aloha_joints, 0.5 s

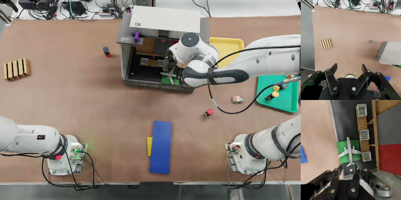R joints 24 7 22 -129 -14 139 -20, 401 -145 169, 12 -4 -99, 96 -24 13, 42. L joints -1 -1 2 -87 2 85 -7, 537 557 495, -4 5 -100, 15 -99 -6, 85. Camera -88 16 1042, 35 1 -94, 0 -100 -1
[-0.025, -0.016, 0.038, -1.514, 0.041, 1.487, -0.131, 1.00, 0.410, 0.123, 0.381, -2.245, -0.252, 2.428, -0.350, 0.49]

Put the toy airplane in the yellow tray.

[-0.025, -0.016, 0.038, -1.514, 0.041, 1.487, -0.131, 1.00, 0.409, 0.132, 0.378, -2.234, -0.273, 2.438, -0.340, 0.50]
